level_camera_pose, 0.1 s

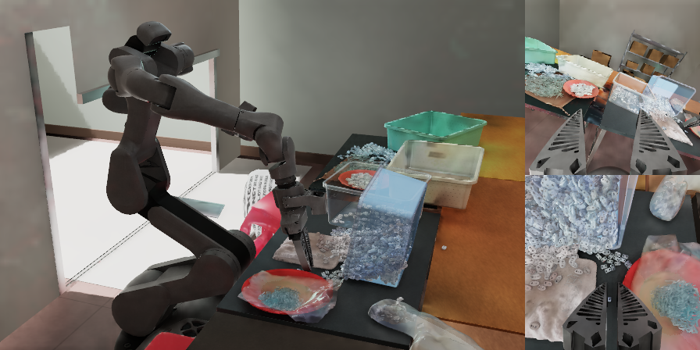R 126 795 1454, 25 96 -8, -27 -1 -96, 21. L 65 648 2080, 87 35 -35, -23 -33 -91, 119. Camera 827, 0 34 94, 100 0 0
R532699613525596492473499404021 L516662770587535465477467409119

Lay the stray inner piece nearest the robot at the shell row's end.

R530698615526596492469500405021
